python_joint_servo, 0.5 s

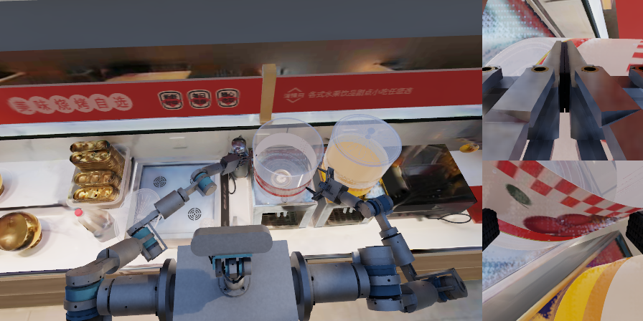R joints 106 -36 -101 -104 61 51 -51, 537 -374 429, 76 31 -58, 65 -48 59, 93. L joints -123 -99 145 -63 -21 26 -88, 683 -117 424, 56 -71 -44, 22 -38 90, 0. Camera -159 -5 1613, 56 -3 -82, -6 -100 0
right.servo_j([1.849, -0.635, -1.756, -1.824, 1.068, 0.885, -0.894])
right.gripper.move(0.093)
left.servo_j([-2.153, -1.727, 2.531, -1.096, -0.362, 0.450, -1.539])
left.gripper.move(0.000)

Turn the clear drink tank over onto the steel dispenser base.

right.servo_j([1.861, -0.634, -1.760, -1.816, 1.093, 0.903, -0.902])
left.servo_j([-2.144, -1.732, 2.529, -1.096, -0.355, 0.441, -1.542])
